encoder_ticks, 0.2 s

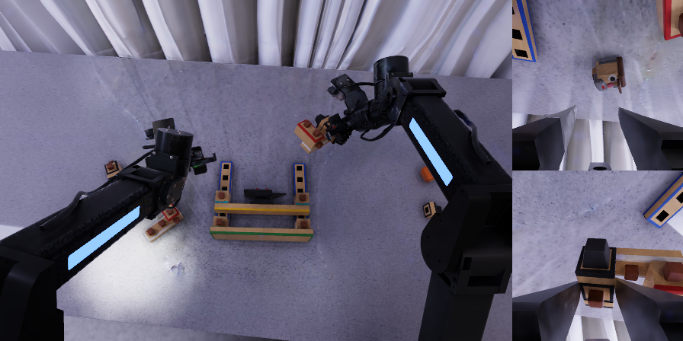R joints 1 138 118 -48 -22 -28, 548 -178 105, 33 39 -86, -57 81 15, 33. L joints -14 112 64 -6 -17 -23, 462 191 96, 62 16 -77, -25 97 -1, 48. Camera 150 -6 709, 42 3 -91, 2 -100 -2
2055,3616,3385,1499,1801,1731,33,1884,3317,2773,1981,1857,1785,48

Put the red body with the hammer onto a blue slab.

2061,3608,3413,1424,1732,1807,17,1884,3262,2694,2108,1905,1888,46
